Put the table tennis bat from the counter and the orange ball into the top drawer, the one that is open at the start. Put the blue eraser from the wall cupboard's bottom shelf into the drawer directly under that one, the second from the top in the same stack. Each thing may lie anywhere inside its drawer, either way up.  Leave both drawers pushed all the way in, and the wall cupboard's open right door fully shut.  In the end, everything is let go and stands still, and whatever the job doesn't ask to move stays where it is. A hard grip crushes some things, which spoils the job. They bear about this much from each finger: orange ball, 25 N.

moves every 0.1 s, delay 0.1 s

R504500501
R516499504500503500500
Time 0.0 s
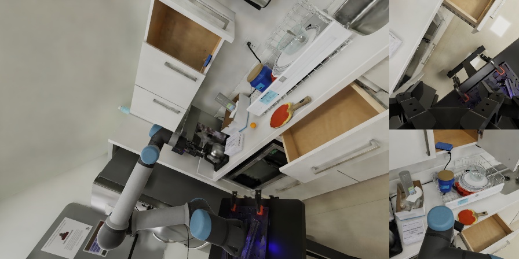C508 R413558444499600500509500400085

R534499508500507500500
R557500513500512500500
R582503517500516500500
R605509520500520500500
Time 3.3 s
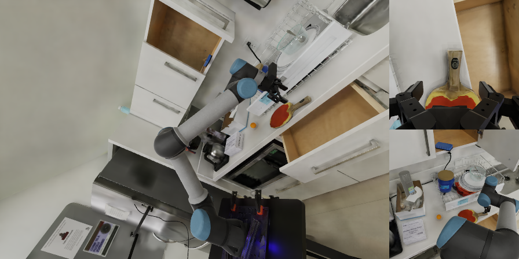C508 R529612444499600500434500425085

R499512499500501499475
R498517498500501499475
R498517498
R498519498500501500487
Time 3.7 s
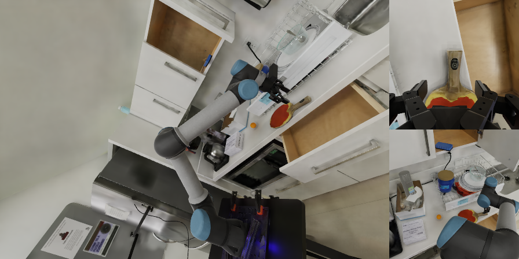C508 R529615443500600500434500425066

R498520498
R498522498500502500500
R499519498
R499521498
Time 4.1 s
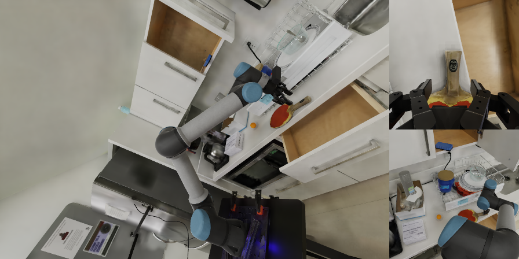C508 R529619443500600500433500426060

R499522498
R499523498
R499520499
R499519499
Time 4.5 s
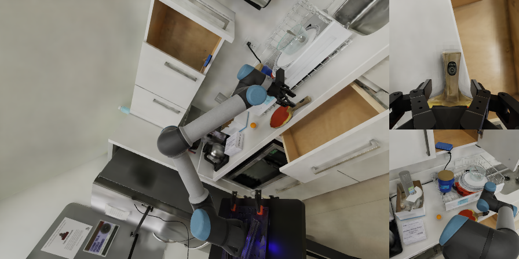C508 R528624443500600500432500426060

R499519500
R499519500
R500518500
R500516500
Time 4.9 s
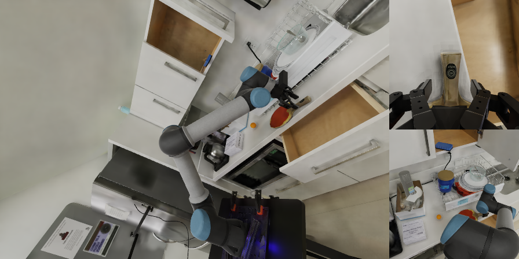C508 R528628442500600500432500426060

R500512500
R500508500
R500505500500500500460
R500503500500500500460
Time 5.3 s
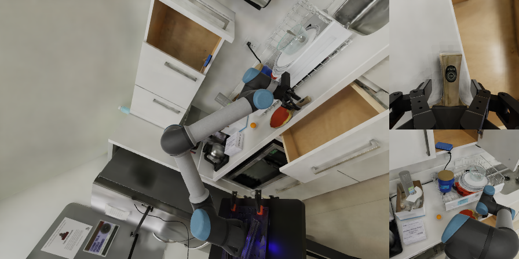C508 R528631442500600500432500426060

R500502500500500500460
hold
R500500500500500500460
R500499500500500500467
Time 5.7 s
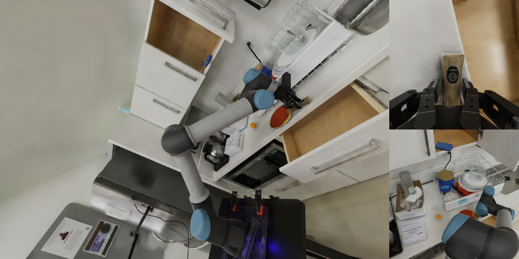C508 R528632442500600500432500426032

R499497500500500500469
R499497500500500500469
R499497500500500500469
R499497500
R499497500
R499497500
R499497500
R496483494
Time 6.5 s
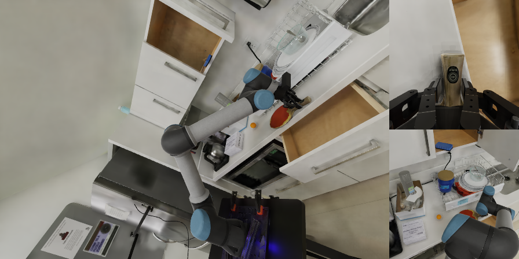C508 R528632442500600500432500426031

R493469489
R494470489
R496474492
R498482495
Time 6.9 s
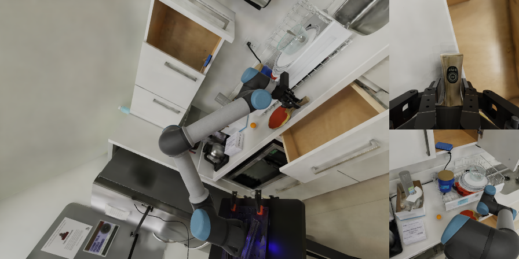C508 R527628441500600500432500427031

R499487498
R500491499
R500492499
R500493500
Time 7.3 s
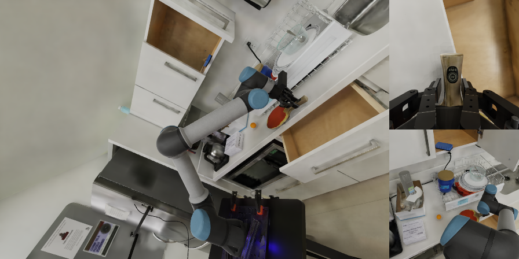C508 R527626440500600500432500427031

R500495500
R500497500
hold
hold
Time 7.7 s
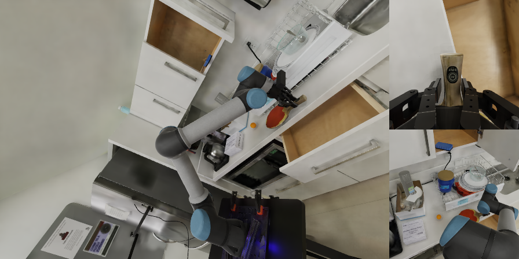C508 R527624440500600500432500426031

hold
R500502500
R500502500
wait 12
R500500494500499500490
R499501488500497500490
R499501483500496500490
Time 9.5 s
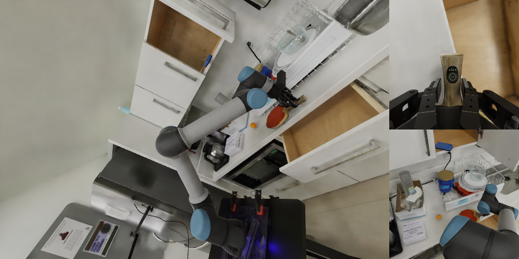C508 R526625439500600500432500426031

R499501479500495500490
R499499477500494499490
R499498476500494499490
R499498476500493499490
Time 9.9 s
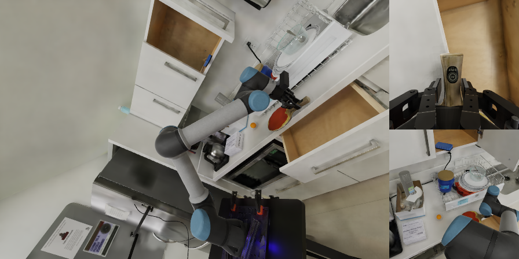C508 R526626435499600500435500424031

R499497475500493499490
R499497475500493499490
R499497475500494499490
R499497475500494499490
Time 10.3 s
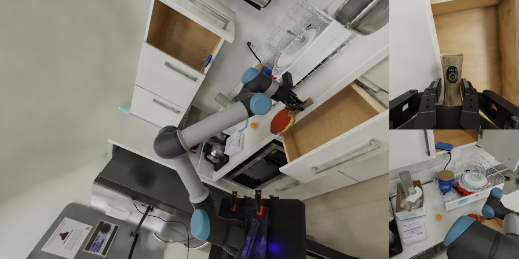C508 R525627429499600500440500420031

R499497475500494499490
R499497475500494499490
R499497475500493499490
R500497475500493499490
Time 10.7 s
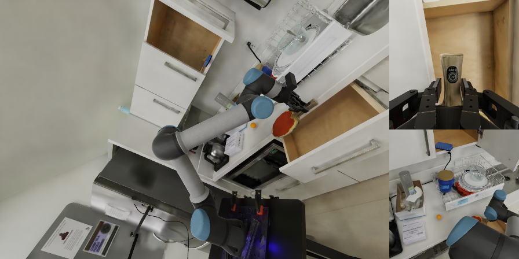C508 R525627423499600500444500417031

R500496481500495499490
R500497481500495499490
R500497481500495499490
R500497479500494499490
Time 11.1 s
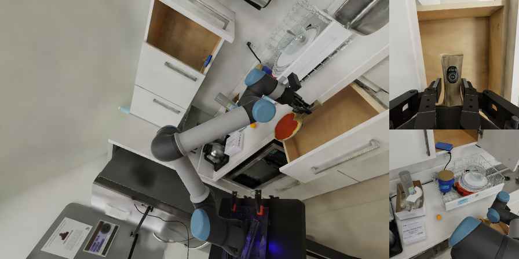C508 R524628418500600500448500415031

R500502479500494499490
R500506481500495499490
R500510482500495499490
R500513483500496499490
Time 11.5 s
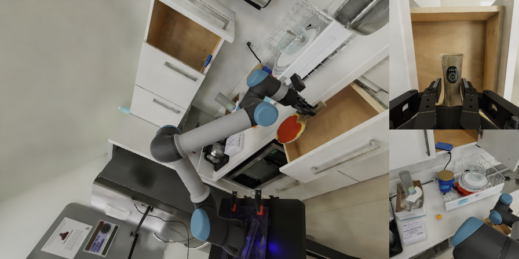C508 R524629413500600500452500412031

R500511487500497500490
R500514491
R500517495
R500520498
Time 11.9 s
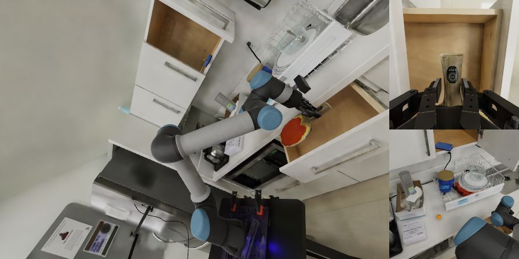C508 R524632410500600500454500411031

R500522499
R500523500
R500524500
R500522500
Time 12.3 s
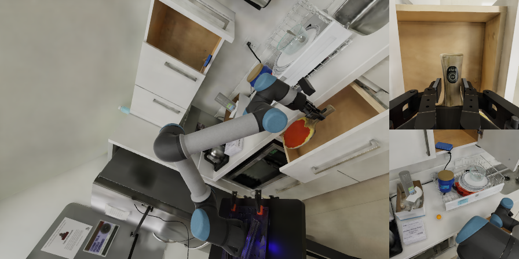C508 R524637409500600500454500411031

R500523500
R500523500
R500524500
R500524500
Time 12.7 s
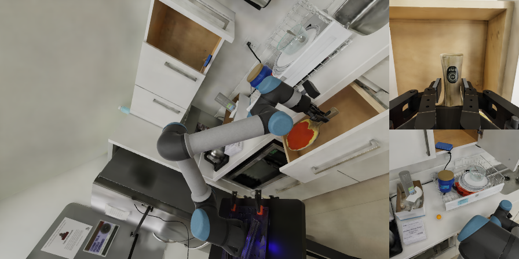C508 R524643409500600500454500411031

R500524500
R500525500
R500523500
R500523500
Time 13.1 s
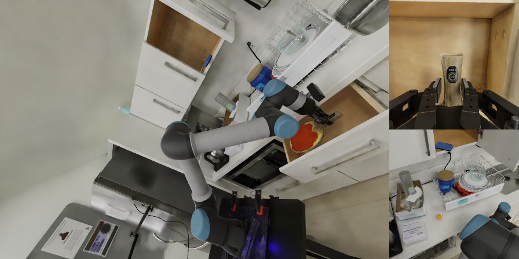C508 R524648409500600500454500411031

R500523500
R500523500
R500524500
R500524500
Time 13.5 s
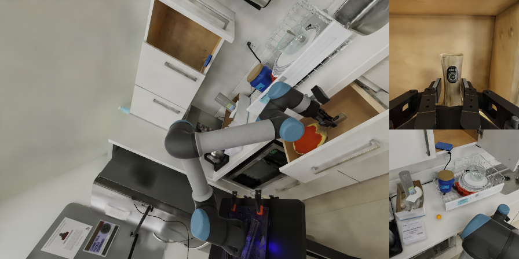C508 R524654409500600500454500411031

R500525500
R500523500
R501523500
R501522500
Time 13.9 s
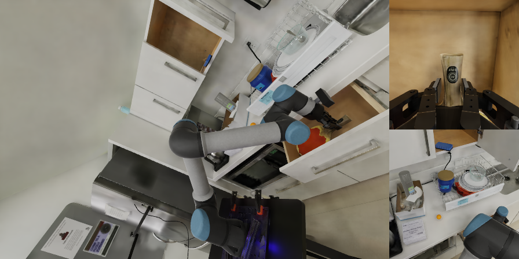C508 R524659409500600500454500411031

R502523500
R502523500
R502523500
R502523500
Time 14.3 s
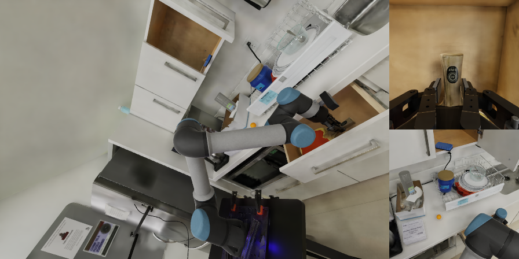C508 R523666409499600500454500411031

R502521500
R502516500500500499525
R502510500500500499525
R503505500500500499525
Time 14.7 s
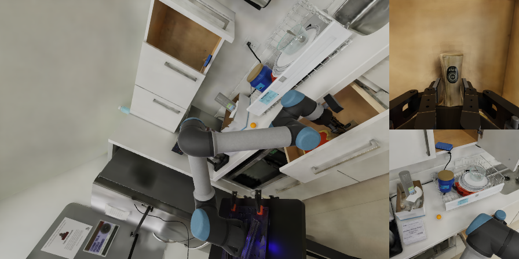C508 R523671409500600500454500411031

R503502500500500499525
R502500500500500500521
R502499500500500500506
hold
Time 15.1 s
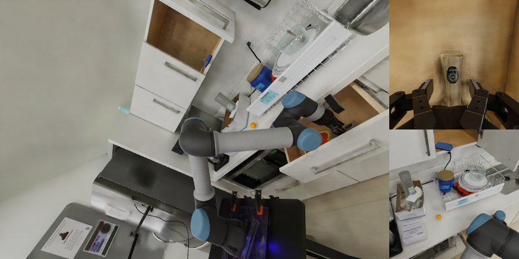C508 R524672409500600500454500411055

hold
hold
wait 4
R500478500
R500456500
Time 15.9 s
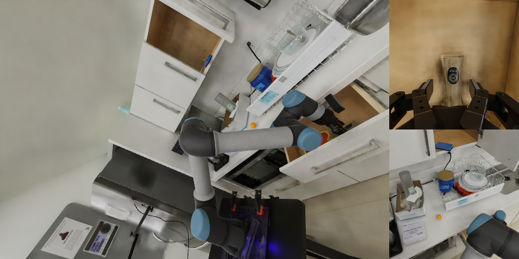C508 R524672409500600500454500411056

R500435500
R500421500
R500414500
R499410500
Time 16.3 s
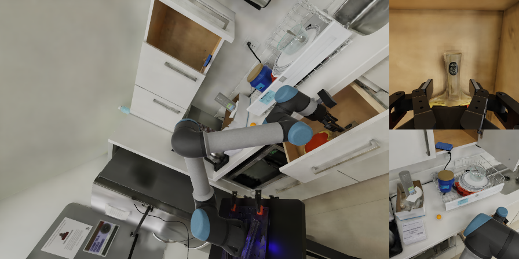C508 R524659409500600500454500411056

R498409502
R498430502
R497429505
R493430515
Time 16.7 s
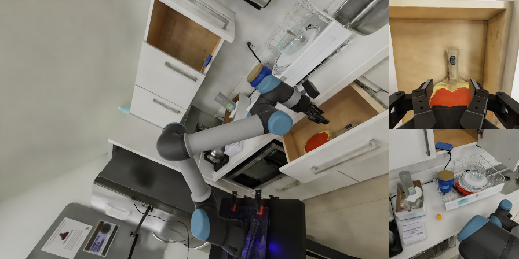C508 R524640409499600500454500411056

R489426525
R483425536
R479425544
R483442536
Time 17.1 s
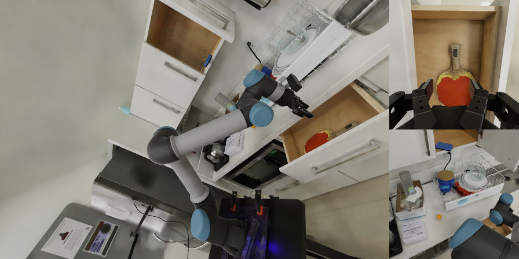C508 R521623414499600500454500411056

R482443539
R481442541
R485454533
R489466525
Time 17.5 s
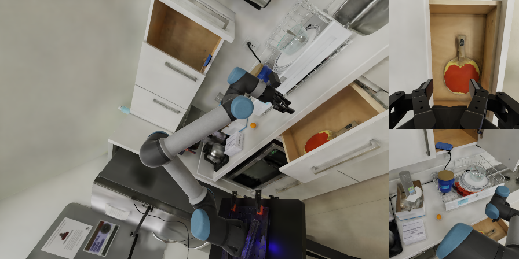C508 R517610423499600500454500411056

R493479515
R496488509
R499493505
R500497501
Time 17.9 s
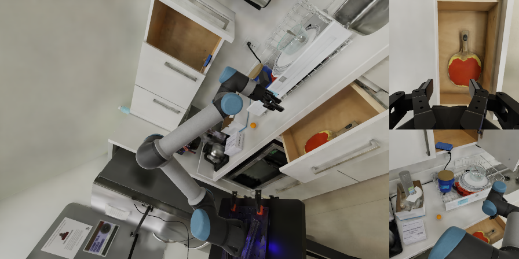C508 R514603428500600500454500411056

hold
R502503498
R502504497
R501504497
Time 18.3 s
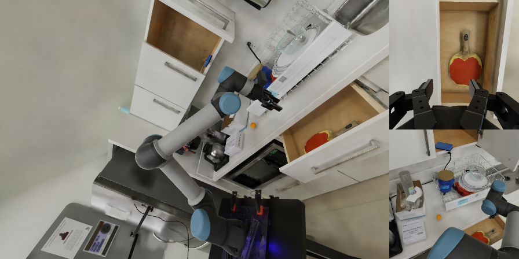C508 R514602429500600500454500411056

R501504497
R500504498
R500504498
R499503499
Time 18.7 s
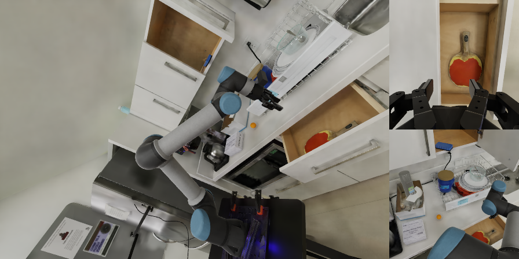C508 R515602429501600500454500411056

R499502500
hold
hold
hold
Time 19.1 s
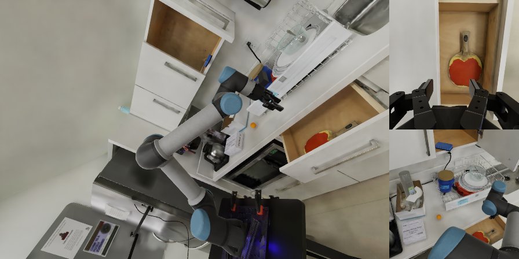C508 R515603428500600500454500411056

hold
R497499512
R490496544
R477492588
R458487635
R462488619
R443485644
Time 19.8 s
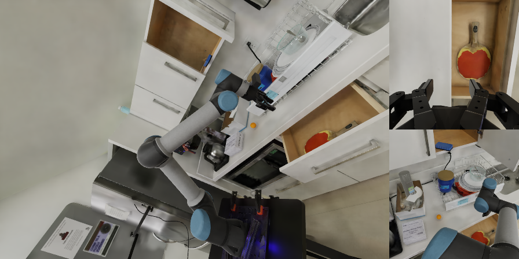C508 R510602445500600500454500411056

R454488608
R435486627
R448488596
R432487609
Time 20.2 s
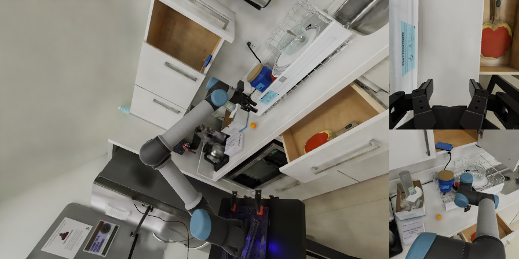C508 R498599475500600500454500411056

R425487607
R439489585
R447491569
R465493544
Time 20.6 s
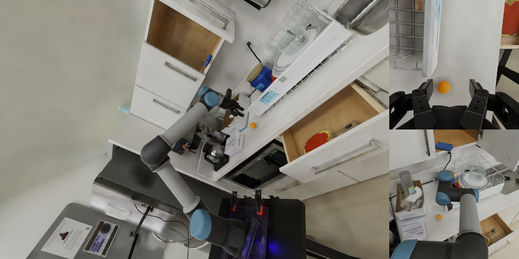C508 R482596499500600500454500411056

R479495527
R489496515
R495497508
R498498505
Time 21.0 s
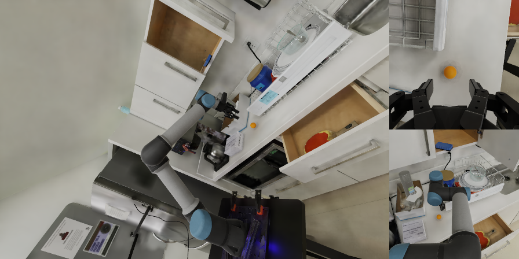C508 R476595507500600500454500411056

R499498503
R500498502
hold
hold
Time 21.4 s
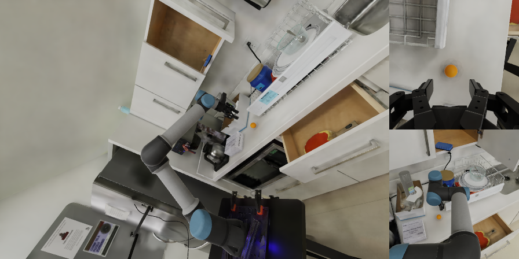C508 R475595508500600500454500411056

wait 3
R499506500
R499512501
R498518501
R497523502
R497522502
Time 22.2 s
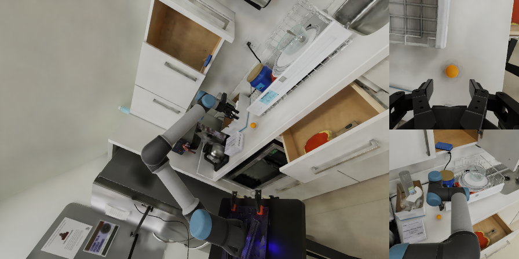C508 R475597508500600500454500411056

R496523502
R496523502
R496525501
R496526501
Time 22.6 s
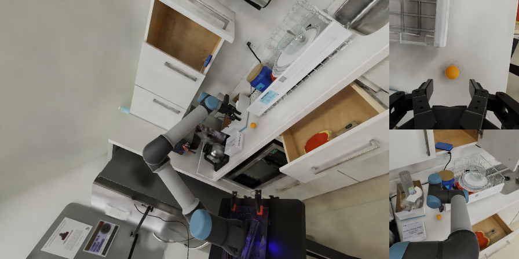C508 R475602509500600500454500411056

R496523501
R496523501
R496524502
R495525502
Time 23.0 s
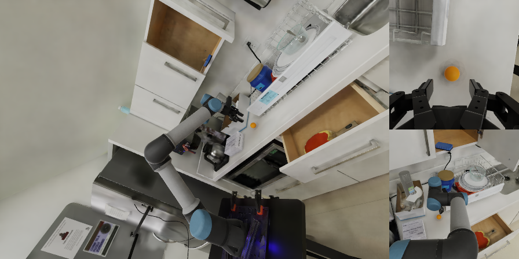C508 R474607509500600500454500411056

R495526502
R496523501
R496523501
R496524501
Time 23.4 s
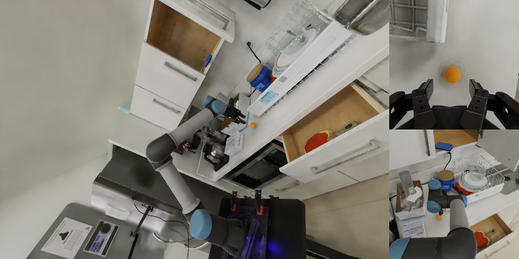C508 R473612510500600500454500411056

R496525501
R496526501
R496523501
R497523500
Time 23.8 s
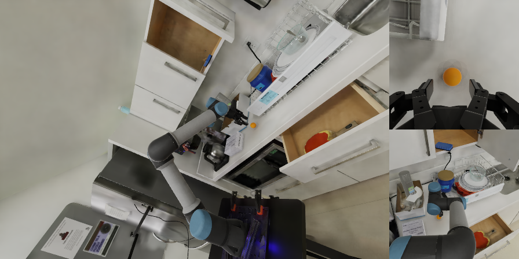C508 R473617510500600500454500411056

R497523500
R498525500
R498523500
R498524500
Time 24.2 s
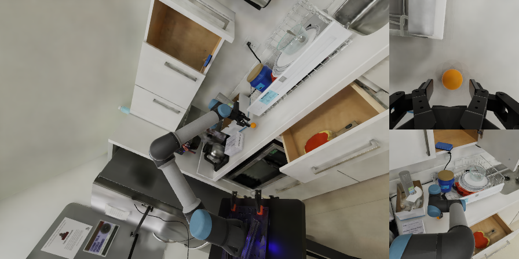C508 R473622511500600500454500411056

R498525499
R498526499
R498524499
R498518499
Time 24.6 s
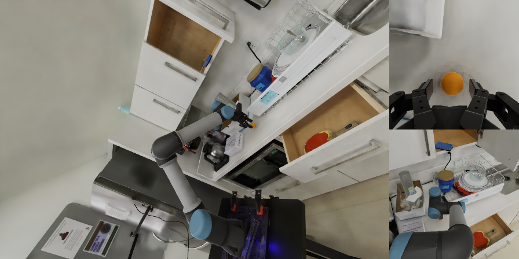C508 R472628511500600500454500411056

R498512499
R498508499500500500482
R499505499500500500482
R499503499500500500482
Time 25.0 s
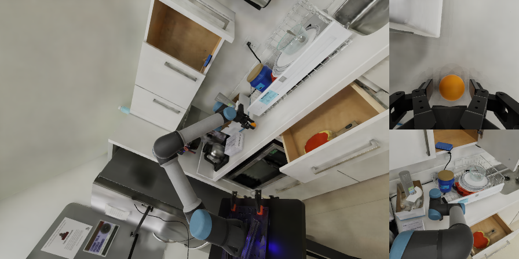C508 R472631511500600500454500411056

hold
R499500500500500500494
hold
hold
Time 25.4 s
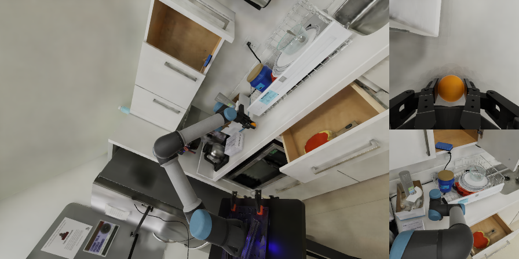C508 R472632510500600500454500411038

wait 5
R501477499
R501456498
R500437490
R500425481
R499423468
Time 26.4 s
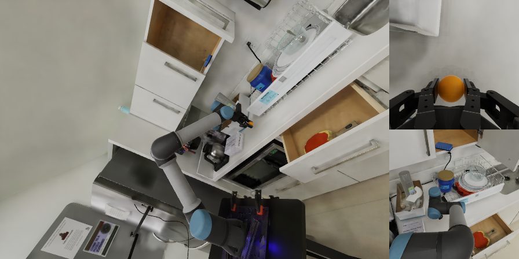C508 R471624510500600500455500411038

R499424457
R498427448
R497429442
R498447454
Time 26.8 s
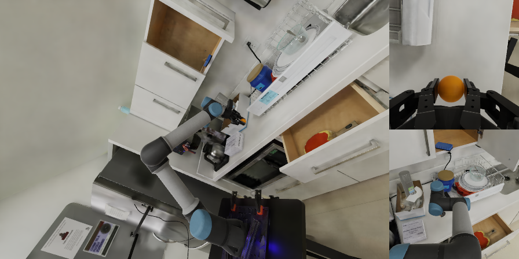C508 R471606501500600500455500411038

R497448453
R497447451
R498458461
R499469472
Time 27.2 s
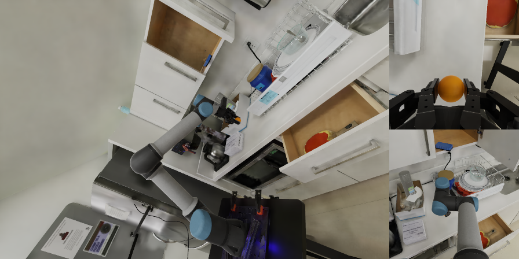C508 R470593489500600500455500411038

R500482483
R501490491
R501495495
R501497497
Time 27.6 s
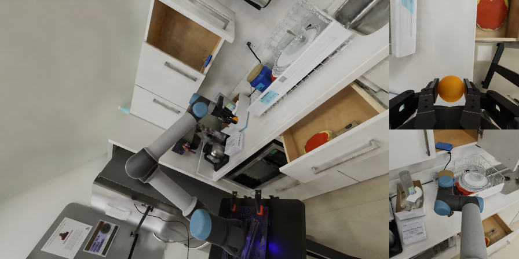C508 R469588484500600500455500411038

R501498498
R501499498
hold
hold
